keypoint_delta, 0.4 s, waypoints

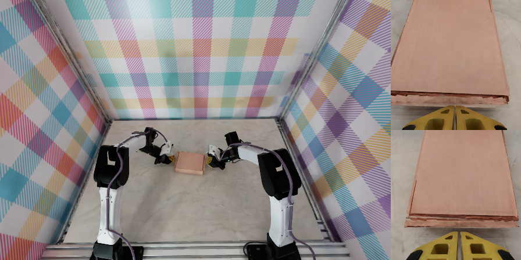R 61 815 456, -77 64 5, 9 3 100, 0. L -126 819 474, 77 62 -10, -11 -2 -99, 0. Camera 860, -1 77 64, 100 1 0

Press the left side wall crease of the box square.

R500493500499498502499497502 L500500500499501499499501499
